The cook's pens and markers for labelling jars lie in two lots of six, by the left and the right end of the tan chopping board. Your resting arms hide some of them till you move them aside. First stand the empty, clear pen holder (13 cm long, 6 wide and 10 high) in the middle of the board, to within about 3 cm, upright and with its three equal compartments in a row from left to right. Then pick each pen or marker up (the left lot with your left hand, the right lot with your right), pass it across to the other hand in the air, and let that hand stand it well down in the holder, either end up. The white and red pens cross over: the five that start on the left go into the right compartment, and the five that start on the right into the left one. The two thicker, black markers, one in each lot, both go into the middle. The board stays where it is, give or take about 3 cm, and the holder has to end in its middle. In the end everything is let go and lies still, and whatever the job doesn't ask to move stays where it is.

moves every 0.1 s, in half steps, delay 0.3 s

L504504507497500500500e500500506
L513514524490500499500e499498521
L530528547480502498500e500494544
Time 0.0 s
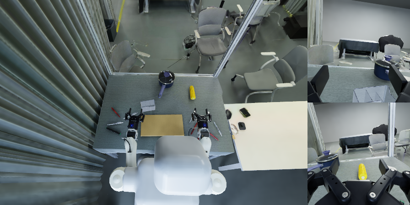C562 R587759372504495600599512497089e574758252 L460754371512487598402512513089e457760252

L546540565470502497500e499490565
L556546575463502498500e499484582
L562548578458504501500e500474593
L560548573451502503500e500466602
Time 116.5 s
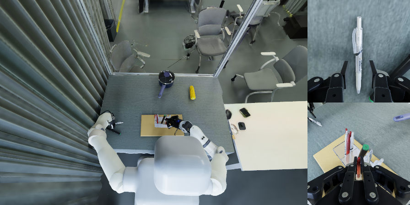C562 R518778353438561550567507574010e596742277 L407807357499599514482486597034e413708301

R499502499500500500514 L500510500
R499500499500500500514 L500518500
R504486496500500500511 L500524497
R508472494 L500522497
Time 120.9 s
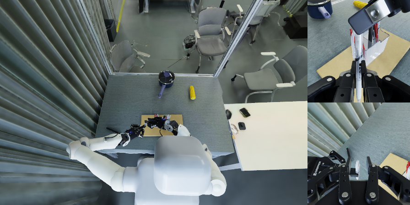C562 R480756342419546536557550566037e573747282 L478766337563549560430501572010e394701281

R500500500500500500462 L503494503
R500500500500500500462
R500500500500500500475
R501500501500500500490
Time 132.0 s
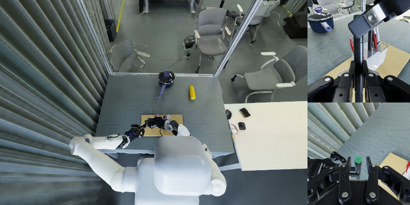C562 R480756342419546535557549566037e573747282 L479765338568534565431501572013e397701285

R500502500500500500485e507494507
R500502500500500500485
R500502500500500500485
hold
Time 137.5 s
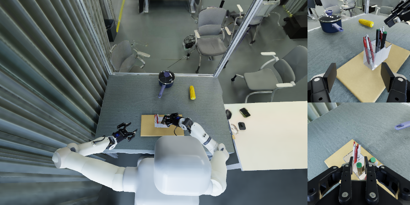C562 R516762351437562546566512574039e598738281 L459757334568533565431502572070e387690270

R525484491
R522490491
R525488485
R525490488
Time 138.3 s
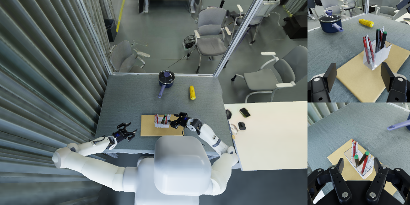C562 R526754347437562546566512574069e607734277 L459757334568533565431502572070e387690270

R511498494
R514496494
R514494494
R510496495e503504491
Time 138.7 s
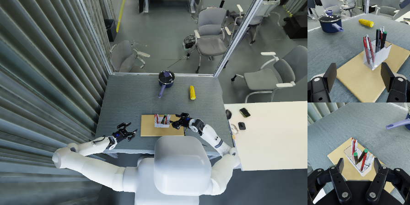C562 R529753345437562546566512574069e610733275 L459757334568533565431502572070e387690270

R503500497
hold
hold
hold
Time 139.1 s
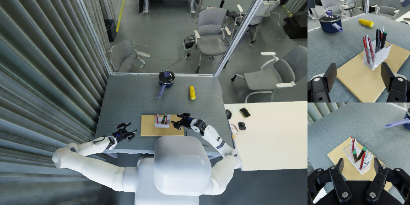C562 R531752345437562546566512574069e611733273 L459757334568533565431502572070e387690270

hold
hold
hold
hold
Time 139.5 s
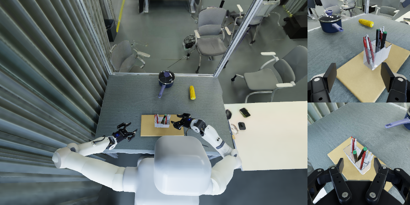C562 R531753344437562546566512574069e611733273 L459757334568533565431502572070e387690270

hold
hold
hold
hold
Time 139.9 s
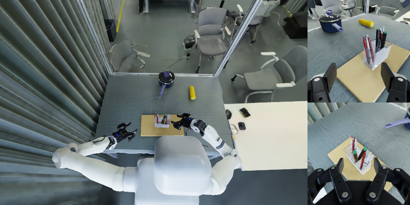C562 R531753344437562546566512574069e611733273 L459757334568533565431502572070e387690270

hold
hold
hold
hold
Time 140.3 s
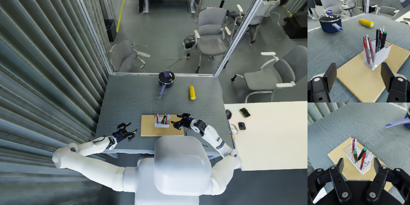C562 R531753344437562546566512574069e611733273 L459757334568533565431502572070e387690270

done
